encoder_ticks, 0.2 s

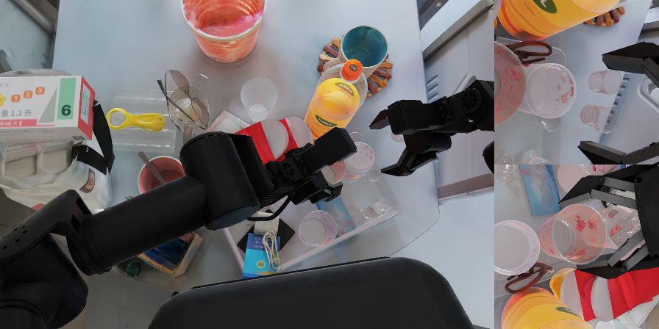R joints 3 -56 18 -111 5 19 71, 336 -256 129, -2 50 -87, 100 3 0, 78. L joints -37 17 -74 -103 45 55 9, 316 -153 99, 20 -62 -76, -94 -34 2, 67. Camera 159 20 898, 23 -3 -97, -14 -99 0
2080,1411,2252,787,2110,2259,2861,78,1633,2247,1201,871,2565,2676,2152,67

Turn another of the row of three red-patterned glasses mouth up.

2080,1411,2252,787,2110,2259,2861,79,1632,2249,1194,879,2558,2667,2155,54
